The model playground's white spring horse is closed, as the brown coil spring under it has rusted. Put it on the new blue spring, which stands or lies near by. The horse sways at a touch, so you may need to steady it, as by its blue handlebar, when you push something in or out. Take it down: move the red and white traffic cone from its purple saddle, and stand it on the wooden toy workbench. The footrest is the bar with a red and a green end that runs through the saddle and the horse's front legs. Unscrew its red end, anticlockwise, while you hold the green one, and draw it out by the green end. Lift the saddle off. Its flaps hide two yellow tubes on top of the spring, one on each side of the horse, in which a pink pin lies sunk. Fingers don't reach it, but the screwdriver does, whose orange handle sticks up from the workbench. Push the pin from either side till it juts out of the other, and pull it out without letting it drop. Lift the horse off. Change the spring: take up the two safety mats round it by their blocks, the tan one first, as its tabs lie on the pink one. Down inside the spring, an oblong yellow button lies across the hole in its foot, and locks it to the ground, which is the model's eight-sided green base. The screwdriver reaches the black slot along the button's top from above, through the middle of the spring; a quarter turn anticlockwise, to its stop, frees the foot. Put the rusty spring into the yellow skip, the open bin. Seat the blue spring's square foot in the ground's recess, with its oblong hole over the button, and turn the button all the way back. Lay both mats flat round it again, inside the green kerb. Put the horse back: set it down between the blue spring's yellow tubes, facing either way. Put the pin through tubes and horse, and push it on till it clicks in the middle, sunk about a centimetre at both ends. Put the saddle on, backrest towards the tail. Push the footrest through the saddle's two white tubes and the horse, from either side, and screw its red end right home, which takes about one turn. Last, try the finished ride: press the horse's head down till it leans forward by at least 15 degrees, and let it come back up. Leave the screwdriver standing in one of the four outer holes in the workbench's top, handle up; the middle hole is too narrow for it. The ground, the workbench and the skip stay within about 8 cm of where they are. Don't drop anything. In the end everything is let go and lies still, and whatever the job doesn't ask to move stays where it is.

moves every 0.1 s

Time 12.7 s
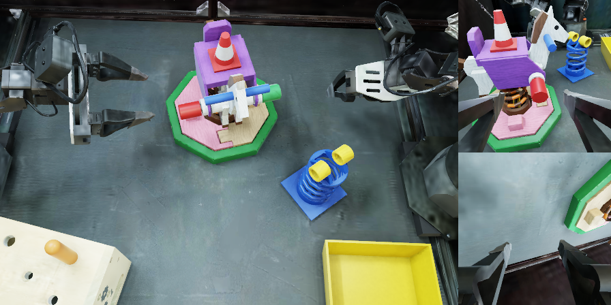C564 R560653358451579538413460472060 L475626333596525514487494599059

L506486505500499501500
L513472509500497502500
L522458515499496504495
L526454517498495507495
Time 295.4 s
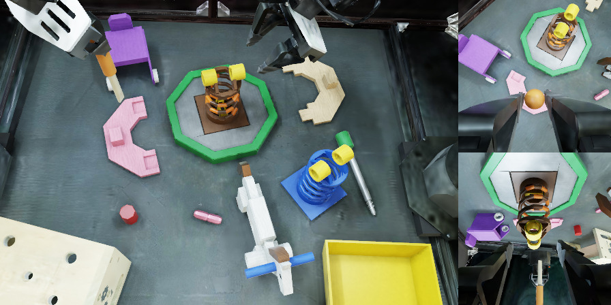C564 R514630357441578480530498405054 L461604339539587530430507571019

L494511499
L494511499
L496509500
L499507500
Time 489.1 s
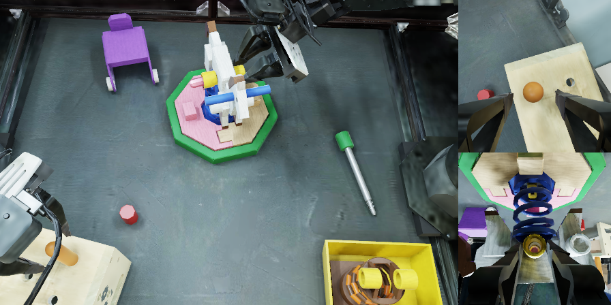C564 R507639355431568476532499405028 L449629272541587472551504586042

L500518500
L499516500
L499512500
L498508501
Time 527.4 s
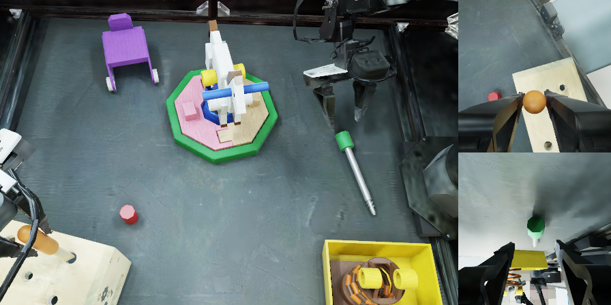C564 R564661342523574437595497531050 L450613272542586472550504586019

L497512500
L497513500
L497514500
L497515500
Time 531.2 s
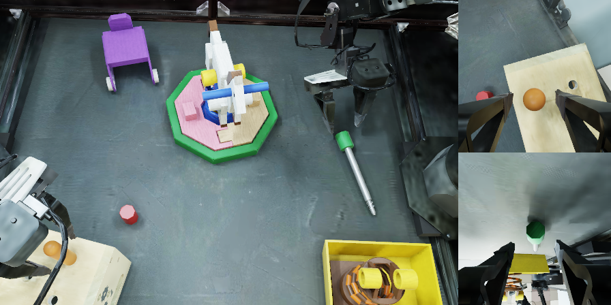C564 R564665340522574437595497530050 L449629272542586472550504587042

R504512487 L494473504
R504511488 L494480516500497500500
R505512488 L493485529501495500500
R504511489 L495489530501495500500
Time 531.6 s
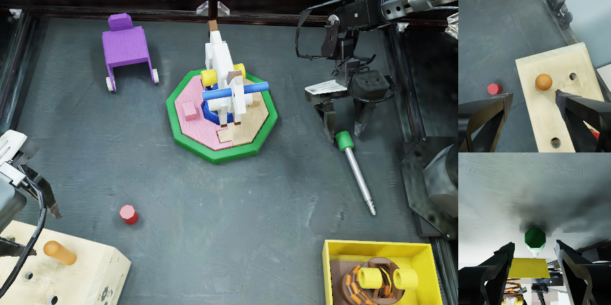C564 R565668337522575437595497530050 L447621278543586473547503588042

R503507491 L496498534502493500500
R503504494 L497506537502491501500
R503502496 L497512543502490502500
R502502496 L497512534502492502500
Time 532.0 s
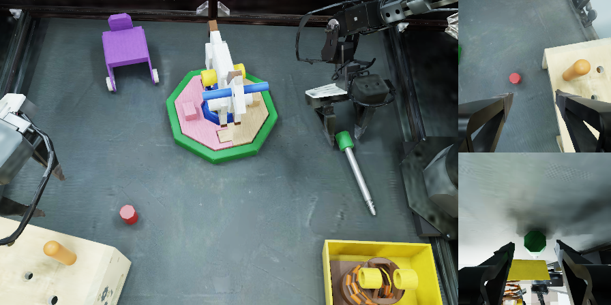C564 R566669337522575437595497530050 L447620288547586478540501592042

R502501496 L496513533502491503500
R502501496 L495514535502491503500
R502501496 L496515542502489503500
R502501496 L497513533501490503500
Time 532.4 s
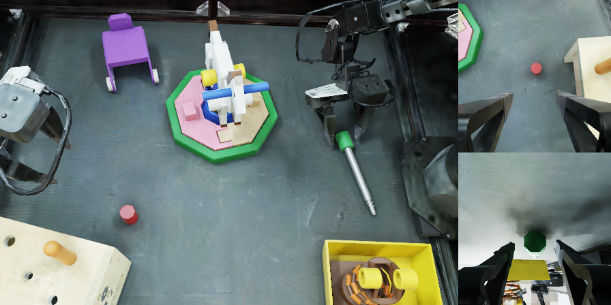C564 R566669337522575437595497530050 L447623302548587486528500596042

R502501496 L496513532501490504500
R502501496 L496513535501490504500
R502501497 L496514543501488505500
R502501496 L496513532500490504500
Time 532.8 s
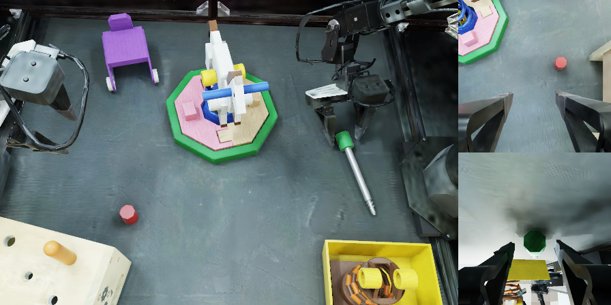C564 R566669337522574437595497530050 L448625315548588494516499599042

R502501497 L496514530499491505495
R502501497 L496514533499490506495
R502501497 L496515541499488506500
R501501497 L497510531499491505500
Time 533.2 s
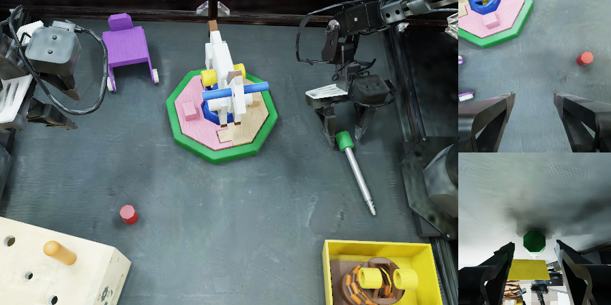C564 R566669336522574437595497530050 L447629326544590499504499600038

R501501497 L499508531499492504500
R502501497 L500508534499492504500
R501501498 L499508542498489504500
R502501497 L498507531498492503500
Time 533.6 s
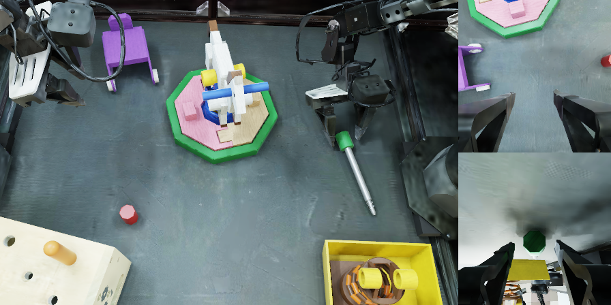C564 R566669336522574437595497530050 L447631337540592502495500600038

R501501497 L499506531498493503500
R501501497 L499507533498493503500
R501501497 L499508541498491504500
R501501497 L499506531498493502500
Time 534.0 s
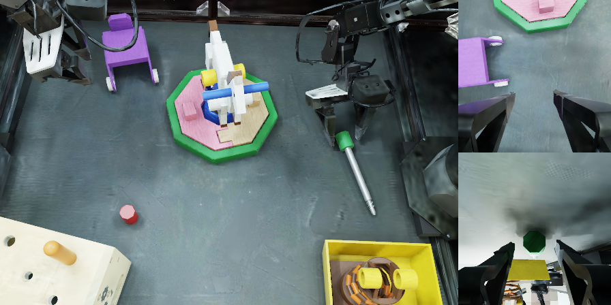C564 R566669336522574437595497530050 L447633349536593504487501599038

R501500497 L499506530498495502500
R501501497 L499506535498496501500
R501501498 L499507541498494502500
R501501498 L498506531498495501500
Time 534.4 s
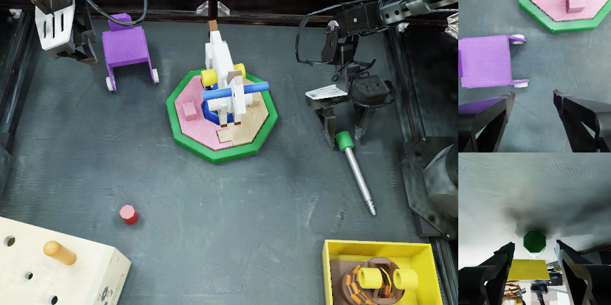C564 R566669336522574437595497530050 L447635362533594504480502598038

R501500498 L499505530498497501500
R501500498 L499506534499497500500
L498507541499496500500
L498505531499496500500
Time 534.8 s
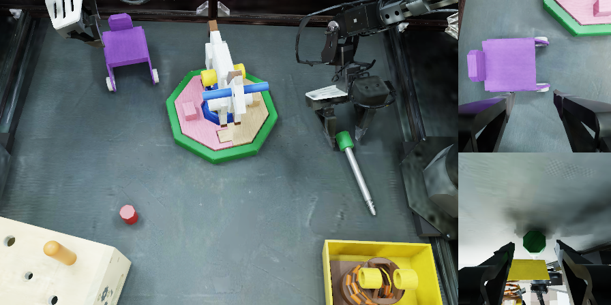C564 R566669336522574437595497530050 L447637372532595504477503597038

L499504530
L500503529
L498504530499498499500
L498503526
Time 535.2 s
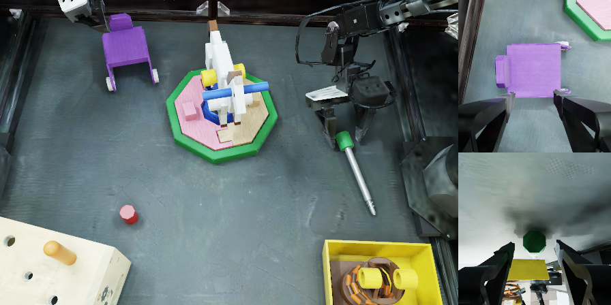C564 R566670336523574437595497531050 L447639384532595504475504597038

L499501517
L499501513
L499501512
L498500512
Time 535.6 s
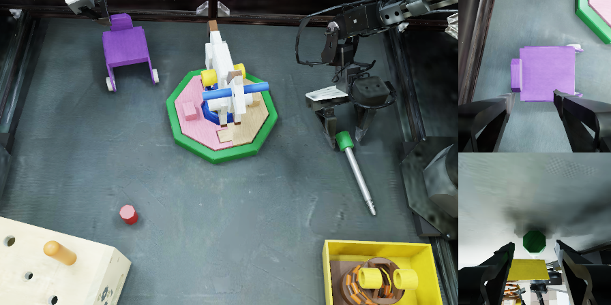C564 R566670336523574437595497531050 L447640388532595504475504597038

L499500511
L499499510501499499500
L499500509
L499499509
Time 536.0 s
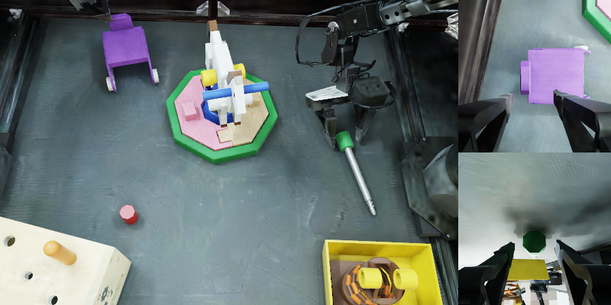C564 R566670336523574436595497531050 L447641392532594505474504597038

L499499508
L499498505
L499498503
L499497502
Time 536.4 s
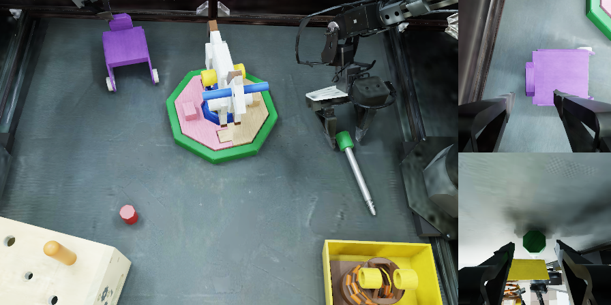C564 R566670336523574436595497531050 L448641393532594505474504597038

L499497502
L499497501
L499497501
L499497501
L499498500
L499498501
L499498500
L499498500
L499497501
L499497501
L499497501
L499498500
L499498501
L499498500
L499498501
L499498500
L499498500
L499498500
L499498500
L499498500
L499498500
L499498500
R500500500500500500460 L498511498
R500500501500500501460 L497523496499500500500
R498488503500500501464 L500527495
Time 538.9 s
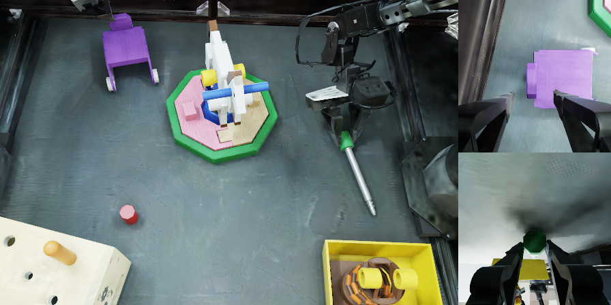C564 R566669335523574436595497531026 L448644393534594506474503597038

R495478506501501502476 L502525495498501500500
R493472508502501502476 L504520495
R493481508503501502476 L503513495
R496484506 L502513495
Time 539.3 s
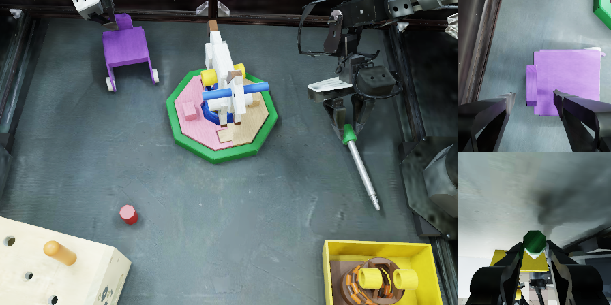C564 R565663336522574437595498531026 L448649394534594505474504597038

R497484505 L503513496
R497483505 L503514495
R497485505 L503512494
R497487505 L503511493
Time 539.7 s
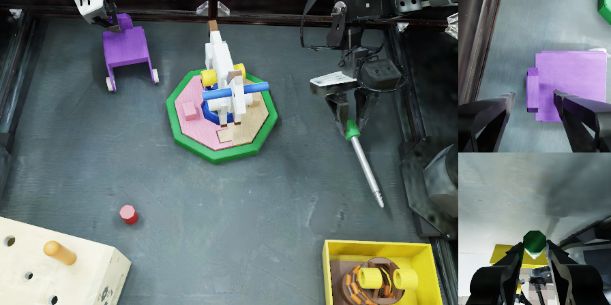C564 R566658336523574437595498532026 L449652394534594505474504596038

R496490505 L502509493
R496493505 L501507493
R497496505 L501506493
R499498503501501500490 L502503496
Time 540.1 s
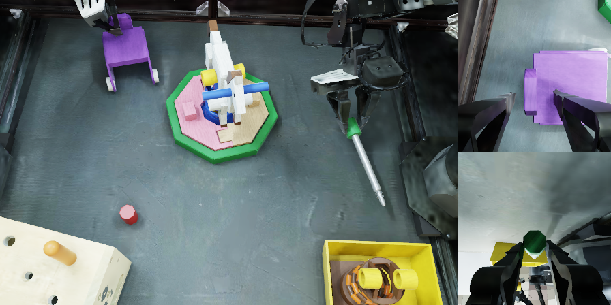C564 R566657336523574437595498532026 L449653394534594505474504597038

R501499501500501500490 L502501500500500501500
R502500499500501499490 L502498503
R502500498 L503496504502500500500
L503497503
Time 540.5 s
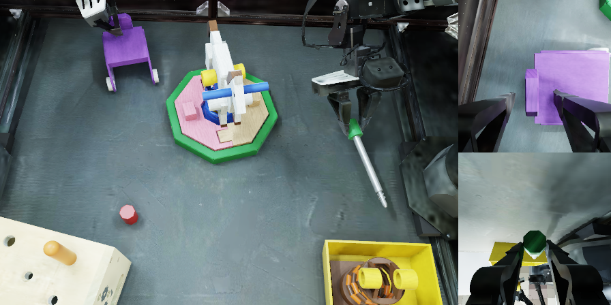C564 R566657335523574437595497532026 L449653394533594505474504597038

L503497502
L503497501
L503497501
L503497501
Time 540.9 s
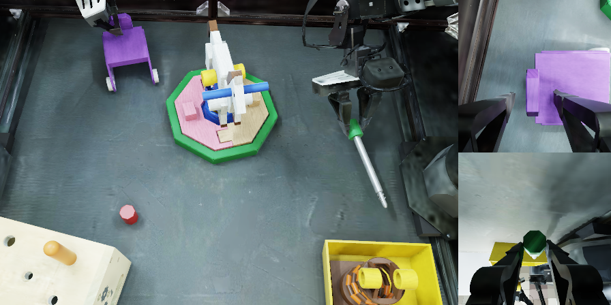C564 R566657335523574437595497531026 L449653394533594505474504597038

L503497501
L502498501
hold
hold
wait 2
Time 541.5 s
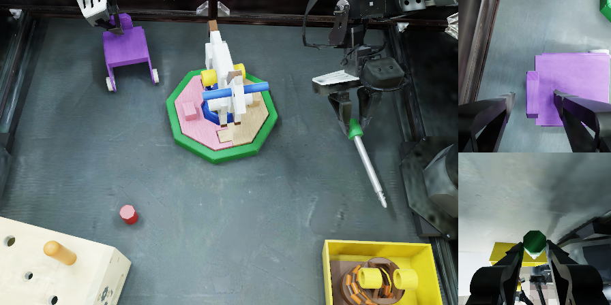C564 R566657335523574437595497531026 L450653395533594506474503597038

L500499501500500500462
L501499500500500500462
L500499500500500500476
L500501499500500500489
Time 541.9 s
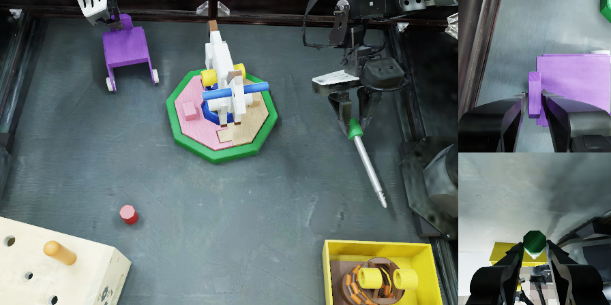C564 R566657335523574437595497531026 L450653395533594506474503597012

L500500499500500500489
L500500499500500500489
L500487499
L500473500
L502463500
L504459499
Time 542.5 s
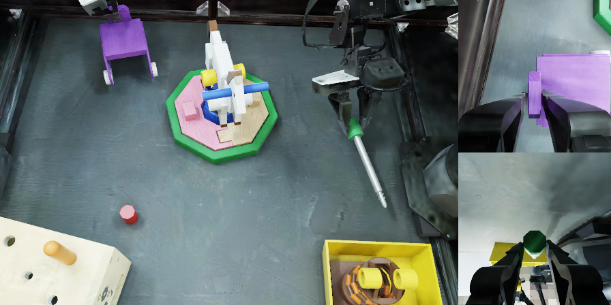C564 R566657335523574437595497531026 L450645395533594505474504596012

L510453495
L516448491
L524444487
L528444485
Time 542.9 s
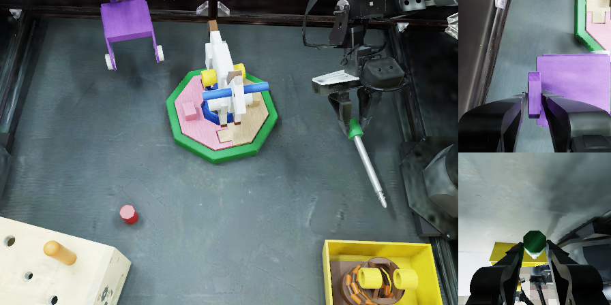C564 R566657335523574437595497531026 L456629391533594505473504596012

L532445483
L534446482
L538451480
L541457479501502501490
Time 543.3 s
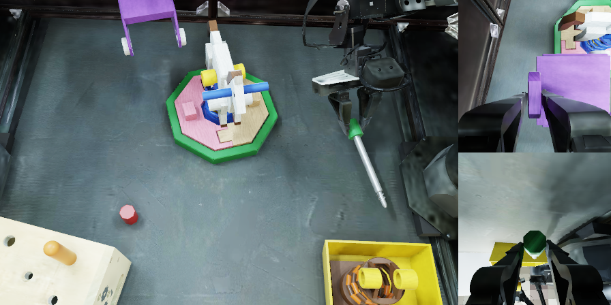C564 R566657335523574437595497531026 L469611385534594506474503596012

L544462478
L545464477
L542474479
L538481481
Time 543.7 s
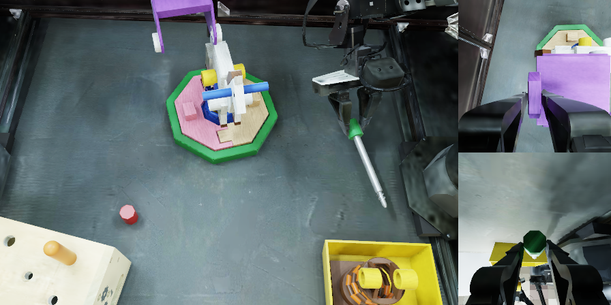C564 R566657335523574437595497531026 L483600377533594506475503597012

L534487483500501500490
L533498484
L530507485501501500490
L524511488
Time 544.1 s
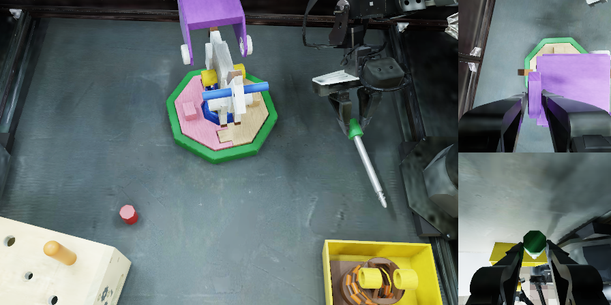C564 R566657335523574437595497531026 L496599370533594505476503597012

L518512491
L512513494
L509513495
L505513496
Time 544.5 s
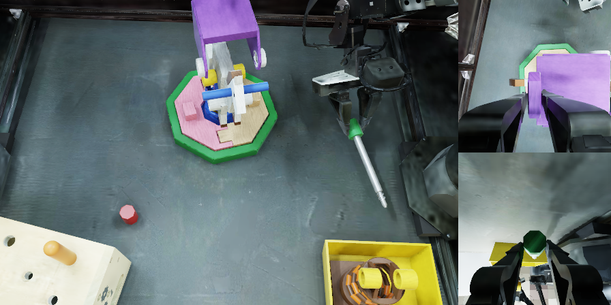C564 R566657335523574437595497531026 L500602367535594506477502597012

L502513496
L500512497
L499511497
L499508496
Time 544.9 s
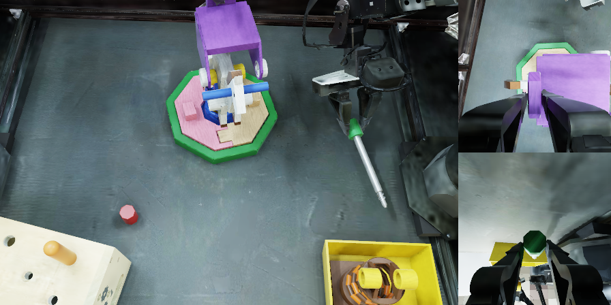C564 R566657335523574437595497531026 L501607366534594506477503597012

L498506496
L498504497
L497499498
L497497498
